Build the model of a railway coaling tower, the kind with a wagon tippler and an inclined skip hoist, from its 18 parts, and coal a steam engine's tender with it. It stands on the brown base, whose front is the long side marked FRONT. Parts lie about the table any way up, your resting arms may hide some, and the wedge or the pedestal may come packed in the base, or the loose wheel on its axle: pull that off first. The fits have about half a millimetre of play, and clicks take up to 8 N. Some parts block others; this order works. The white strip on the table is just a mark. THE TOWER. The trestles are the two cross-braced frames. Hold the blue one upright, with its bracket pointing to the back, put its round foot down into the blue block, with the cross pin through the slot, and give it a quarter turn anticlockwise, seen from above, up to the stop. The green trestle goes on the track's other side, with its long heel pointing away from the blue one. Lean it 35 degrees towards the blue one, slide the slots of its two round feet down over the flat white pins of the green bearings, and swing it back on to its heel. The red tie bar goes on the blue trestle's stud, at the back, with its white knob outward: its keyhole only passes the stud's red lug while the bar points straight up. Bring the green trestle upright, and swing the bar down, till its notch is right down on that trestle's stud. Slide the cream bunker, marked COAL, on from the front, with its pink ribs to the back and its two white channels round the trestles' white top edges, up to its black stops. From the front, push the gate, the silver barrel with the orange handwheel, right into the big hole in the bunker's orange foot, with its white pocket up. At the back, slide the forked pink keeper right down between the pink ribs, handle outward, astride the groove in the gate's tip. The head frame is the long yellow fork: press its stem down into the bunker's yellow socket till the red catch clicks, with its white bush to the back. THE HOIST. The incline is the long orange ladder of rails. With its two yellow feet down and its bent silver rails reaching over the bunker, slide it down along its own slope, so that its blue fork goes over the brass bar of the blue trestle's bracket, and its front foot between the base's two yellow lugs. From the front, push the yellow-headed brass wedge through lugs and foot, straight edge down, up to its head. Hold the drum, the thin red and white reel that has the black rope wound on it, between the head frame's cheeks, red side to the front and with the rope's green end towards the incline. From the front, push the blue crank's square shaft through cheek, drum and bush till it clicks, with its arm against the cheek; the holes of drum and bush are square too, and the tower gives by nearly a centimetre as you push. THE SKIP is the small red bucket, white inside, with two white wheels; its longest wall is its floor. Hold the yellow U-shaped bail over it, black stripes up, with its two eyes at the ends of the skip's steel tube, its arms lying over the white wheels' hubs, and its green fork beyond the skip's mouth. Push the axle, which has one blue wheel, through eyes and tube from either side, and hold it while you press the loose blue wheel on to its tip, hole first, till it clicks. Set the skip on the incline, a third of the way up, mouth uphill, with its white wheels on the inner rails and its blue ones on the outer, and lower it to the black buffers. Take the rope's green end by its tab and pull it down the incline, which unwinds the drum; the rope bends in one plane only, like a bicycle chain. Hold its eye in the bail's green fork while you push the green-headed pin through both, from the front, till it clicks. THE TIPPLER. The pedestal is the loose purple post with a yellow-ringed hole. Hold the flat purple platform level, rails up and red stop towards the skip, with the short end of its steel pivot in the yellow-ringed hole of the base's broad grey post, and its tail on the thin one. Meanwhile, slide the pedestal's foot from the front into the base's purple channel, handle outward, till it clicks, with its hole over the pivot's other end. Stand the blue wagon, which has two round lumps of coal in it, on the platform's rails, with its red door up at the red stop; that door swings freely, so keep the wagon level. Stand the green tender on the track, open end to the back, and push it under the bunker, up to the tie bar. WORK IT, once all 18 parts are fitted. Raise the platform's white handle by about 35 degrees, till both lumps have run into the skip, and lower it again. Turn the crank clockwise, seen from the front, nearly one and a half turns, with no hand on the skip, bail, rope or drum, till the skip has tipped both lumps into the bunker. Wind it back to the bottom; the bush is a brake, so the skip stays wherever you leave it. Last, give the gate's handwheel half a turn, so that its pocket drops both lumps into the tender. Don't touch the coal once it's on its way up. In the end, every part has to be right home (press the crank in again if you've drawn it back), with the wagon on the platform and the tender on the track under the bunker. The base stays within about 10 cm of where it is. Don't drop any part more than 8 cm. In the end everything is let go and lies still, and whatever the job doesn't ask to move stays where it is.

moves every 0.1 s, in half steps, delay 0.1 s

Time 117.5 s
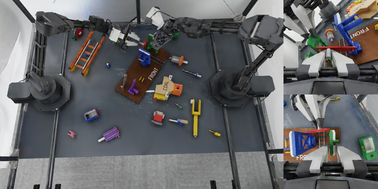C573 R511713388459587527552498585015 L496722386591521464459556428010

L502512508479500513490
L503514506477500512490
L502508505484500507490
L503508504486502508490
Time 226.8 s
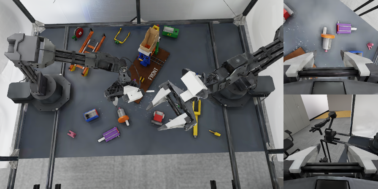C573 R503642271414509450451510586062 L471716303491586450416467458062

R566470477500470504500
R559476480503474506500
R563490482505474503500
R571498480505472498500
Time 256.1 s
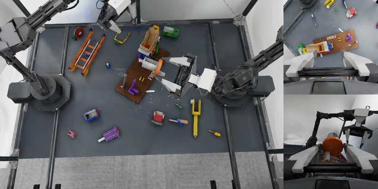C573 R510642317409476533539472588055 L483655363550583478432523431061

R556468520506504538490 L509420549539498471500
R553470511508504539490 L509426549539498471500
R555474503508500539490 L520474546535500474500
R554476498506496538490 L528522543530502475500
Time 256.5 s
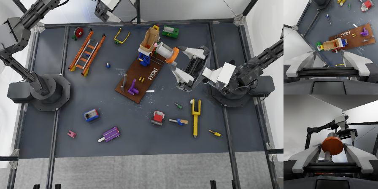C573 R521633322420453536549483586055 L485644370563578495436548440061

R533490491507494524490 L522536531517500486500
R526498487506494517490 L513552521507496492500
R527500485506492517490 L508566514503498495500
R533496486506492522490 L509578512501498494500
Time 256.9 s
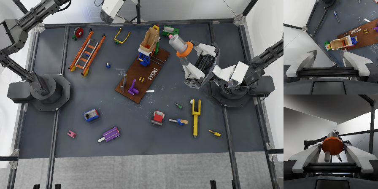C573 R529628323429438534549491586055 L488653373568574499438557446061

R519504486507492513490 L505556512
R519508483507492513490 L500556509499494497500
R523508483507490516490 L495564509501494498500
R530504483507488520490 L493578508501494498500
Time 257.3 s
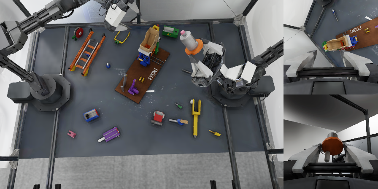C573 R535625323437429531547497588055 L488665373568573500438557446061

R516510484508492511490 L494556506
R507526483512494507490 L490556506500494500500
R504540481515492506490 L484564505500492500500
R503550483518492508490 L482578504500492500500
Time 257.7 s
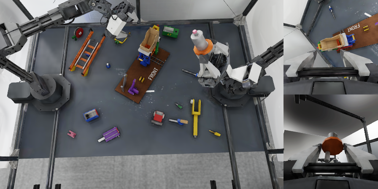C573 R541625322445421526543499590055 L487676373568574501439557446061

R494544485515496502490 L488554505500494500500
R471560491514502487490 L488544505500494500500
R450578495515506477490 L484542505502494501500
R438592500518510471490 L481546505502492501500
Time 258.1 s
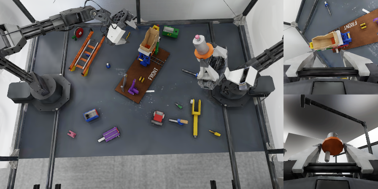C573 R540631321446418520543493590055 L484685372567574502439557445061

R453572501514508476490 L488534505502494501500
R456572505512508475490 L494516506
R451580509511510472490 L499506506
R444592514513512468490 L499504506
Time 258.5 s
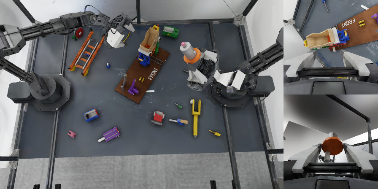C573 R533641323438424519548483586055 L483689372567574504440557444061

R448596519512514466490 L499504506
R452598524511514465490 L500504504
R455598527510514466490 L500502504
R459600532508514465490 L498504503
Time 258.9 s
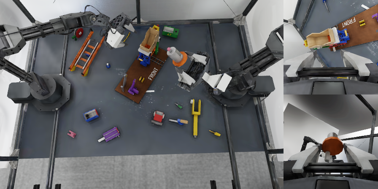C573 R526653327429432520551470581055 L483689373567574504440558444061

R466602536508514465490 L498502503
R471602536508514465490
R477602537506514464490
R482600540506514464490
